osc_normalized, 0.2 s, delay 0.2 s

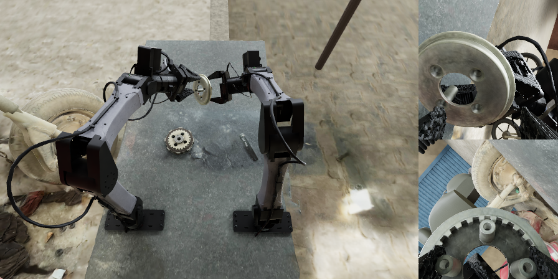R 431 -17 183, 8 95 -31, -75 -15 -65, 67. L 408 21 237, 45 -72 -53, 30 -44 85, 59. Camera -129 -41 842, 47 1 -88, 1 -100 0

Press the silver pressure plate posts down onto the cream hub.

[0.000, 0.000, 0.000, 0.000, 0.000, 0.000, -0.11, 0.014, -0.028, -0.012, -0.007, 0.001, -0.012, -0.23]
